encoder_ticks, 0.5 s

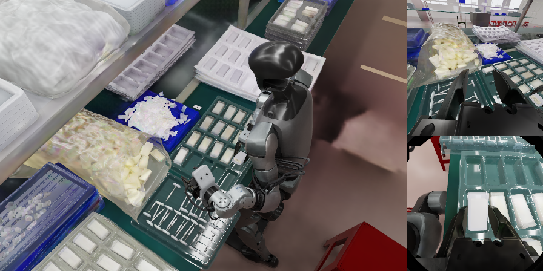R joints -45 -33 74 -46 40 59 -9, 84 59 34, 3 71 -71, 100 -1 3, 35. L joints 12 18 79 -41 -23 51 -83, 153 285 177, 91 -33 -26, -33 -94 5, 43. Camera -164 703 1070, 32 -51 -80, -84 -54 0
1532,1668,2895,1523,2500,2714,1942,35,2180,2251,2952,1578,1783,2632,1105,43

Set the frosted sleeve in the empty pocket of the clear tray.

1539,1661,2905,1519,2487,2703,1943,32,2180,2251,2952,1578,1783,2632,1105,44
